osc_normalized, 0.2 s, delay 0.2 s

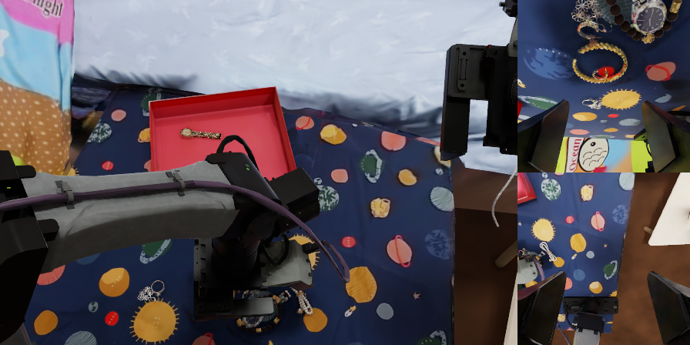R 274 -279 306, 49 0 -87, 0 -100 1, 87. L 179 34 51, -6 10 -99, -98 -19 4, 79. Camera -47 -71 708, 55 7 -83, 12 -99 0

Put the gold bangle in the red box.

[0.000, 0.000, 0.000, 0.000, 0.000, 0.000, -1.00, 0.002, 0.000, -0.016, 0.000, 0.000, 0.000, -0.81]
